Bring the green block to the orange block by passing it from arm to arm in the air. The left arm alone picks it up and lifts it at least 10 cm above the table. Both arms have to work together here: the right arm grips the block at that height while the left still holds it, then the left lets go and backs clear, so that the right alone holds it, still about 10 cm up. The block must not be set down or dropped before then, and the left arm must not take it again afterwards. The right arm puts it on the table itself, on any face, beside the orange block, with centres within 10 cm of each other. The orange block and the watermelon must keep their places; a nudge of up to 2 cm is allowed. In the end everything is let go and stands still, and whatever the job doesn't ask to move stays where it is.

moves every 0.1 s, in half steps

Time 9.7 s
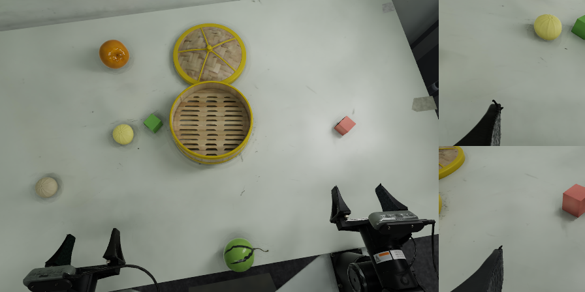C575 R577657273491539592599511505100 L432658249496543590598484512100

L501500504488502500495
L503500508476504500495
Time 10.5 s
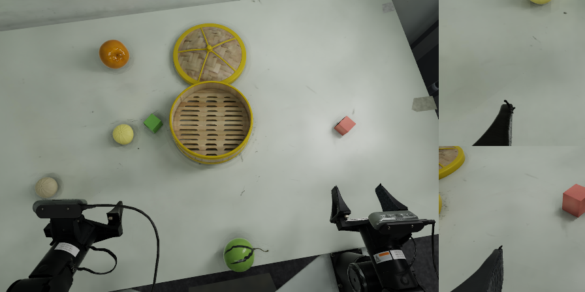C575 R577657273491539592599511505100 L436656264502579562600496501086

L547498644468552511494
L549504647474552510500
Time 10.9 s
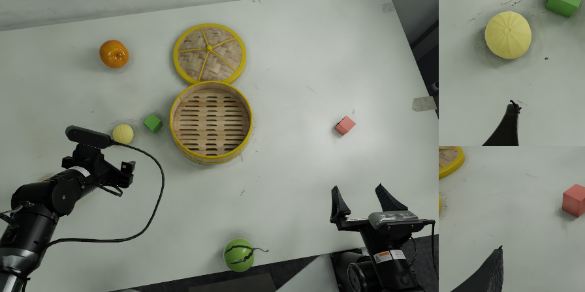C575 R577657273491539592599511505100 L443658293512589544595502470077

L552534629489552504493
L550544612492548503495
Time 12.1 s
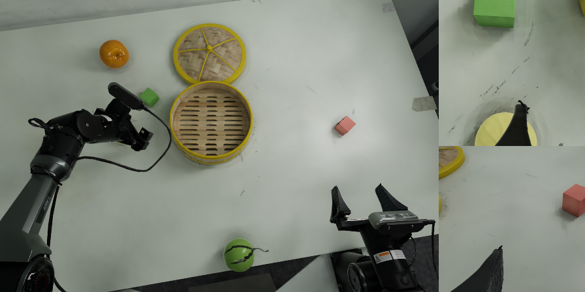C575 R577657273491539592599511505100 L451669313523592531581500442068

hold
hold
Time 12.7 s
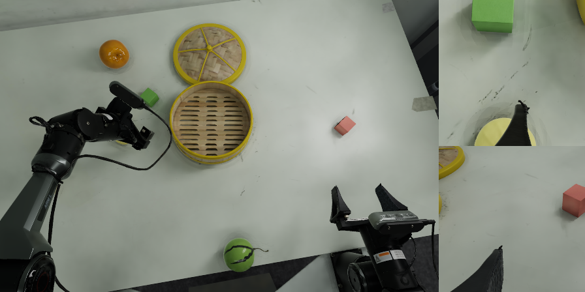C575 R577657273491539592599511505100 L451669315524592532581499441068

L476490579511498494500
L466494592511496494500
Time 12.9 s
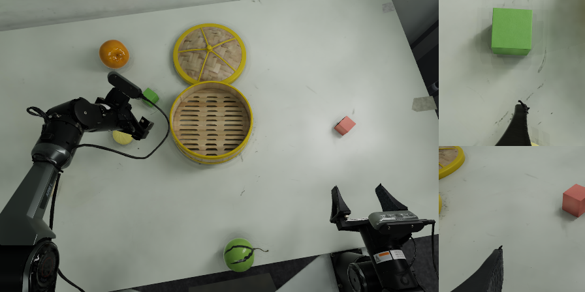C575 R577657273491539592599511505100 L450668322526590535581499441068

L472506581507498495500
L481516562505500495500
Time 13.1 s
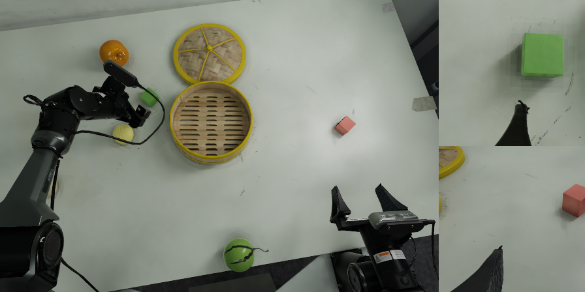C575 R577657273491539592599511505100 L448669329527589537581499441068

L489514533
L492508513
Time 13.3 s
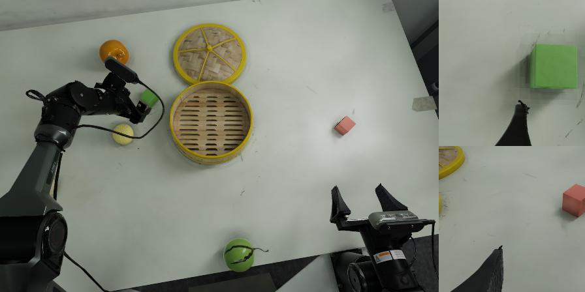C575 R577657273491539592599511505100 L448670331529589537580499440068

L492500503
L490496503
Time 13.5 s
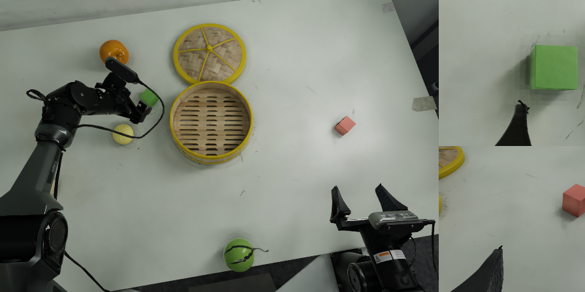C575 R577657273491539592599511505100 L449671331529588537580499440068

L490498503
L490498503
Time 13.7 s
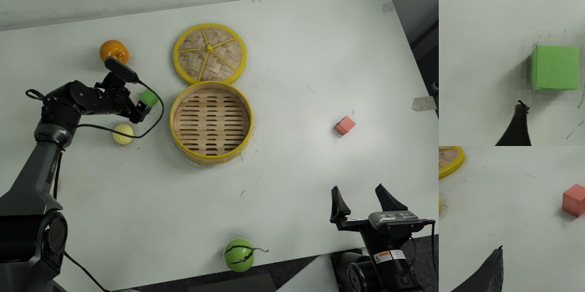C575 R577657273491539592599511505100 L448670332529588537580499440068

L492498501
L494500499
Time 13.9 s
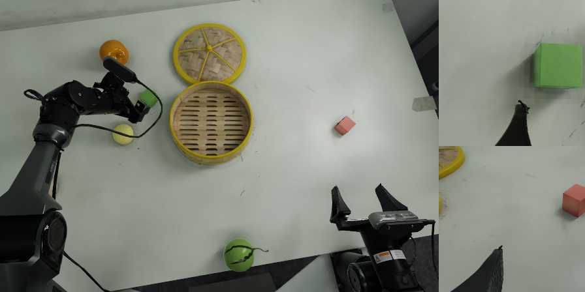C575 R577657273491539592599511505100 L447670332529588537581499441068

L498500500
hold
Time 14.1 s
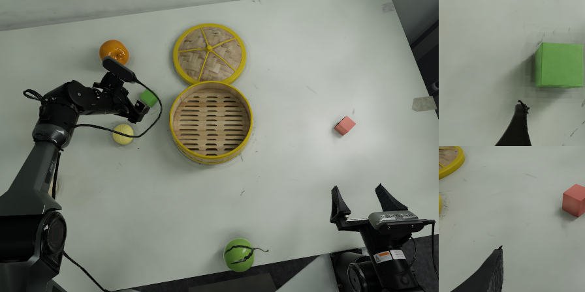C575 R577657273491539592599511505100 L447670332529588537581499441068

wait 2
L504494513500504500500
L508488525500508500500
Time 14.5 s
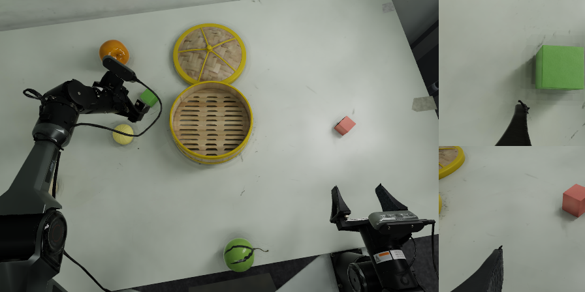C575 R577657273491539592599511505100 L448670333529588537580499440068

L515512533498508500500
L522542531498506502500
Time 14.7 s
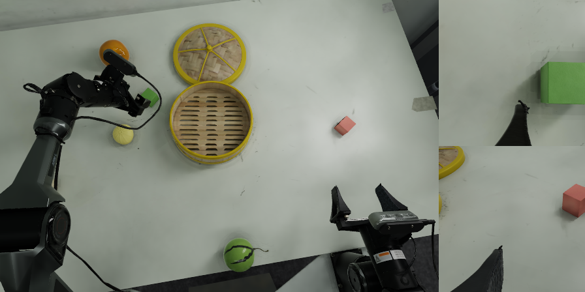C575 R577657273491539592599511505100 L448670336530588537579498439068

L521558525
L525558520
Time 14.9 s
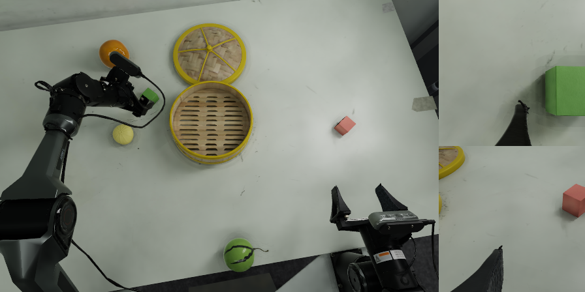C575 R577657273491539592599511505100 L449676337530589535579497439068

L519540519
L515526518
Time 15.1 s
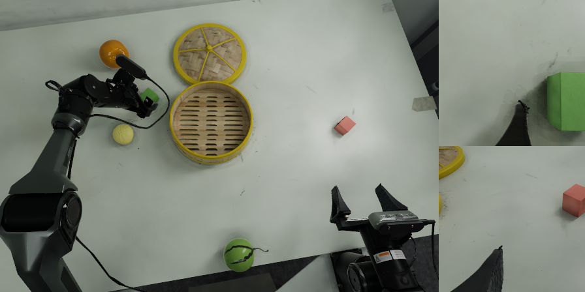C575 R577657273491539592599511505100 L451679338530589534579497438068

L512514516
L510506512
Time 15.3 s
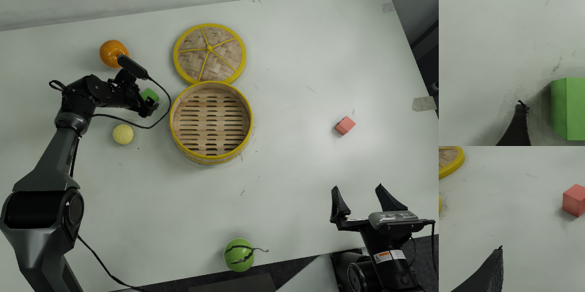C575 R577657273491539592599511505100 L451681339530589534579497438068

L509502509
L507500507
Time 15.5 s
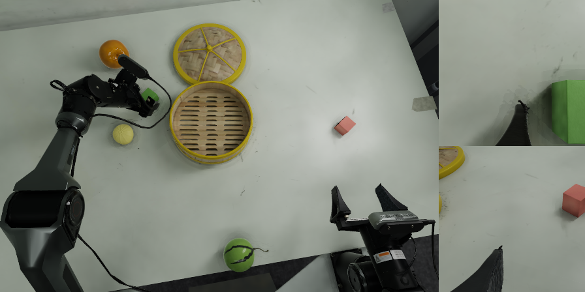C575 R577657273491539592599511505100 L451681339530589534579497438068

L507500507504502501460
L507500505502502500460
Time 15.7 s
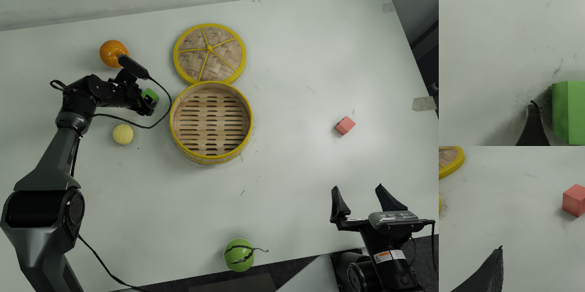C575 R577657273491539592599511505100 L451681339530589535579497438053

L507500505502502500460
L506500503502500500466
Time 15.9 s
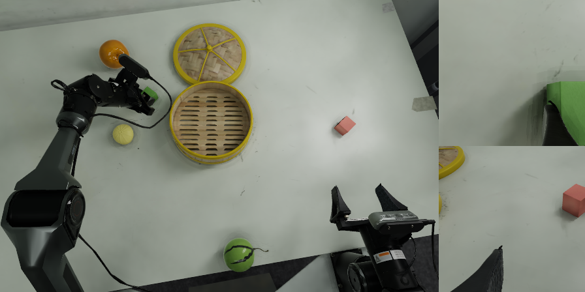C575 R577657273491539592599511505100 L452681340530589535578498438032

L504500503502500500469
L502500500500500500469
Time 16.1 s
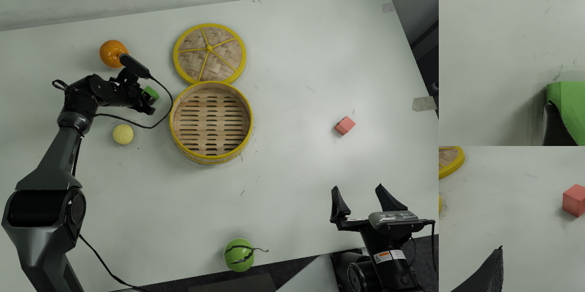C575 R577657273491539592599511505100 L452681340530589536578499438032

L500500498500500500469
R493500505488496500500 L500486498502500498490
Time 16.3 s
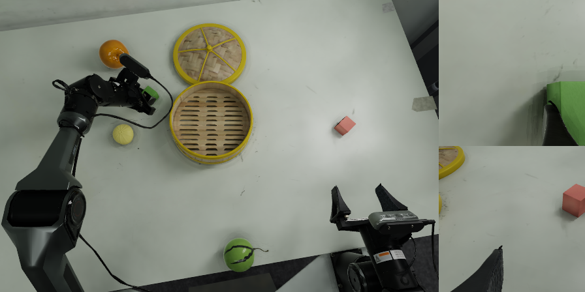C575 R577657273491540591599511505100 L452681340530588536578499438032

R487498508476494500500 L498472498505502497490
R467490519459488502493 L499452496509506495490
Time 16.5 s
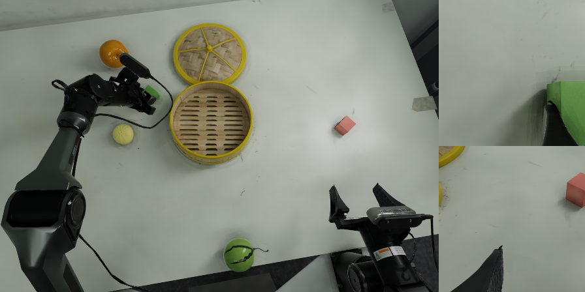C575 R576658274489548587599512506098 L453680341531588537578499437032

R451482529449482501493 L495432493513508494490
R427478546444476508494 L498416488518512490490
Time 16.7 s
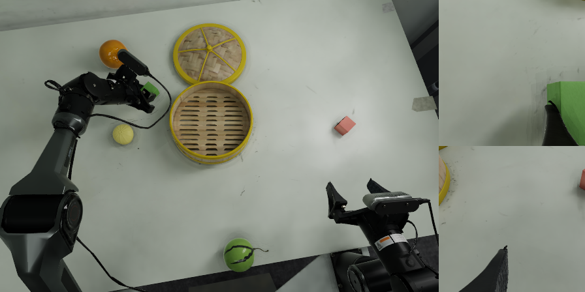C575 R571656276484560578599513509093 L453674341534585540576500435032

R407476557441474514500 L499408482520516487490
R385474570444472520495 L507406477523522483490
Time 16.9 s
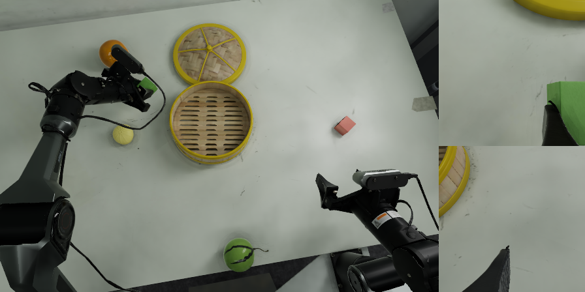C575 R563654281476572565597520513090 L454666340539581544573502431032

R373470578450472525500 L516408474525524481490
R367470581457474530495 L529416468525528481490
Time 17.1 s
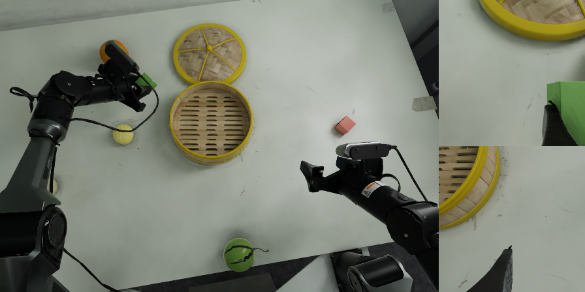C575 R553651288466578552594529517087 L455659339546576547568504427032

R365468581463474535500 L539424465525528481490
R363470579468476540495 L552436459523530483490
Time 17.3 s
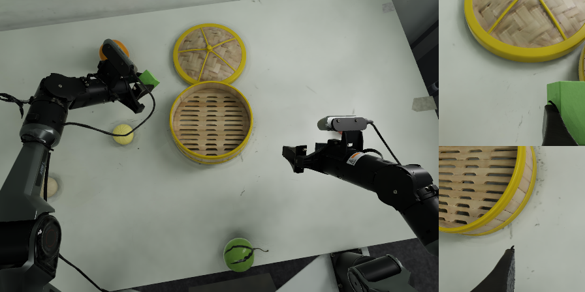C575 R542650295456580541590541518084 L458653337553569549563507423032

R363470579472474542500 L562448452521532483490
R361468579477474545494 L564464451516530484490
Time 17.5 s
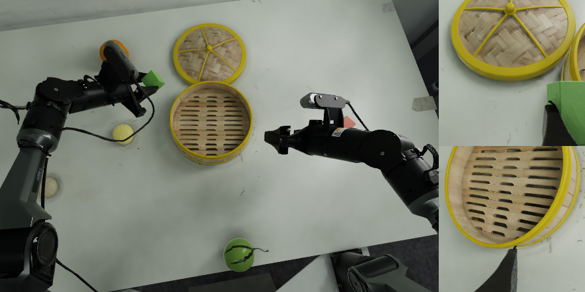C575 R534648300447578534585550519082 L461650335558565549559508419032

R361466579481474548500 L568476451513528484490
R359468576484474552495 L565486455508524487490
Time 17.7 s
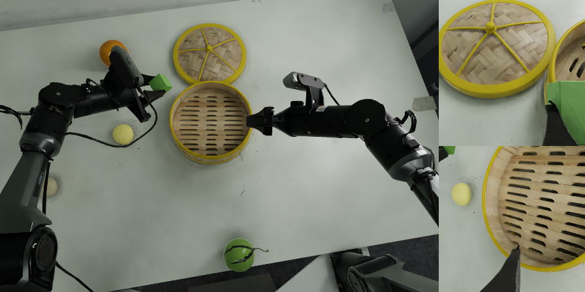C575 R520645310432570524574564521077 L468649331565560547552510415032

R359468576488474555500 L559492458504520488490
R367474565492474551495 L546496464501516492490
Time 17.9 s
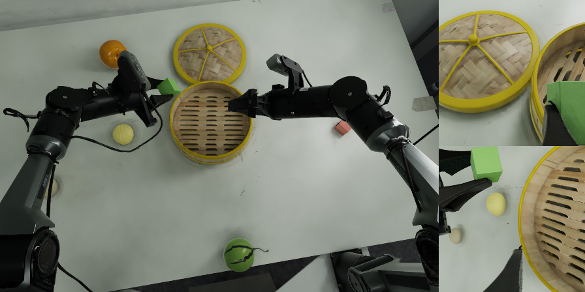C575 R509644317421559517562575522074 L472649328568558544548510413032

R374476556495474550500 L535498469499512494490
R397484537498478540495 L522496475499508496490
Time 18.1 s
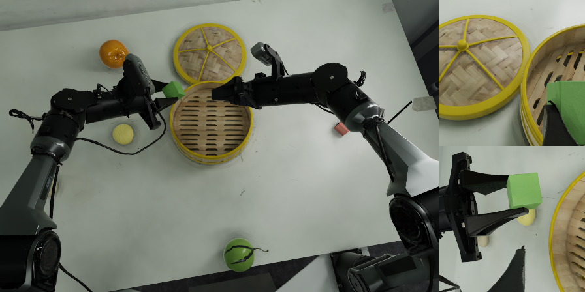C575 R499643322414549512550583524071 L474649327570557543546509412032

R418490522499482534500 L513494482498506498490
R450492509499488520500 L508492485
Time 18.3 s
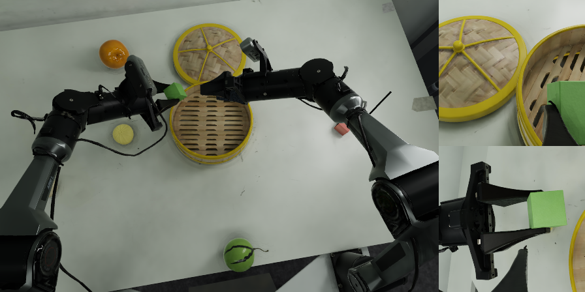C575 R493643325410542508543587524068 L475649326570557542546509412032

R474492500501492510500 L506490487
R488490496501494506500 L506490487
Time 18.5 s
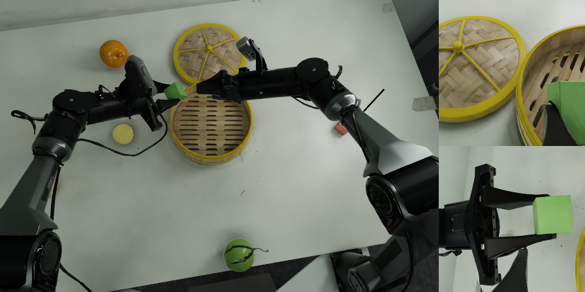C575 R491643325409540507541588525068 L475649326570557542546509411032

R493490495501496504500 L506492487
R493492495 L504494488
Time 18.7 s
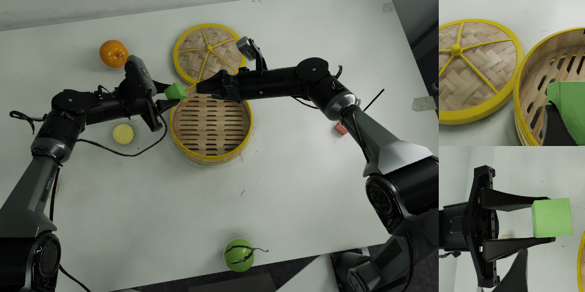C575 R491643325409540507540588525068 L476648325571557541545509411032

R493492495 L503498492
R495494495
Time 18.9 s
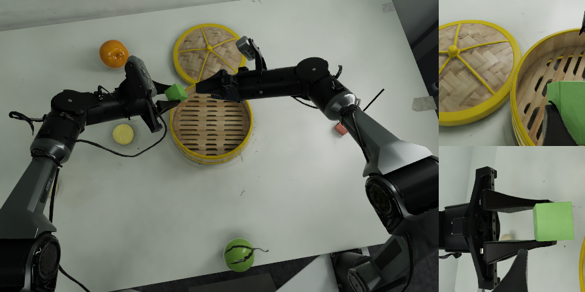C575 R491642325408539507539588525068 L476648325571557541544508411032

R495496495
hold
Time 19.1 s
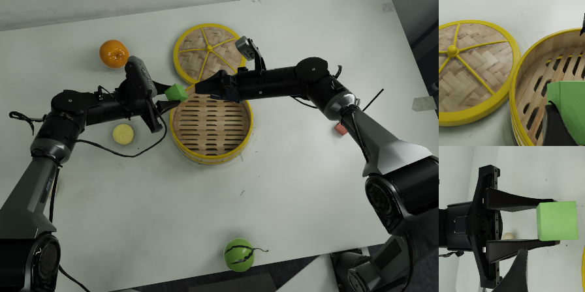C575 R490642324408539506539589526068 L476648325572557541544508411032

hold
hold
